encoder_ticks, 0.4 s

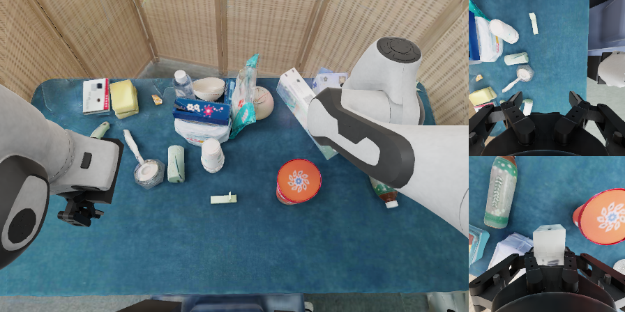R joints -5 12 6 -124 -2 135 104, 562 -242 159, 0 0 -100, -54 84 0, 39. L joints 1 -42 0 -153 1 113 45, 337 255 314, 4 1 -100, -100 0 -4, 85. Camera 220 1 830, 37 2 -93, 7 -100 1
1995,2182,2114,641,2028,3589,3235,39,2054,1574,2048,310,2055,3335,2565,85

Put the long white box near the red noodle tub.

1953,2016,2111,489,2054,3575,2924,0,2054,1574,2048,310,2055,3335,2565,85
